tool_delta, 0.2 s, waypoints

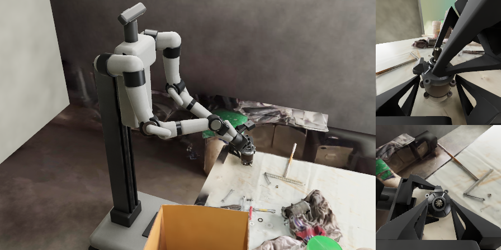R 282 1170 1525, 62 71 32, 46 0 -89, 48. L 281 1215 1534, 37 14 -92, -93 0 -37, 77. Base. Camera 1274, 0 56 83, 100 0 0

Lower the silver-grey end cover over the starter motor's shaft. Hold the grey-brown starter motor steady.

R500500497500501500499 L505500499500501500511
